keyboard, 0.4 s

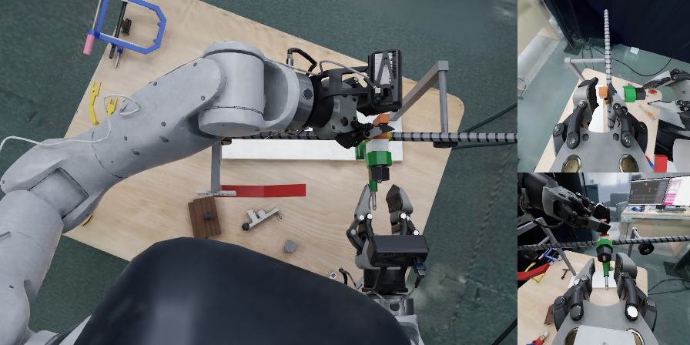R 178 734 91, 0 3 100, 100 6 0, 35. L 180 706 189, 86 50 -1, -1 1 -100, 15. Camera 1092, 0 99 16, 100 0 0

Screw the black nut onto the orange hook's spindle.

R> f1 w15 l1 x1 L> x15
